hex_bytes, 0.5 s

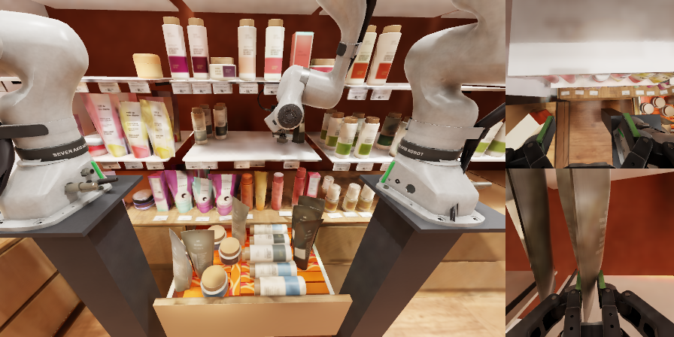R 155 132 850, 15 9 98, -99 -6 15, 23. L -700 -105 547, 0 87 49, 100 -2 4, 91. Camera 851, 1 46 89, 100 -1 0

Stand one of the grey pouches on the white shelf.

7FD7FA7FE800800800FFD800800800800800800000
